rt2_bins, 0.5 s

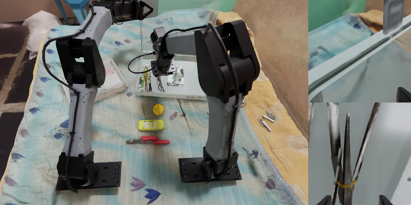R 433 -69 54, 29 4 -96, 16 -99 1, 38. L 655 -6 249, 54 -80 -27, -79 -59 18, 61. Camera -34 -3 603, 49 -4 -87, -5 -100 1

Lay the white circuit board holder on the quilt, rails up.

0 132 95 155 128 135 94 156 127 127 129 128 128 126 98
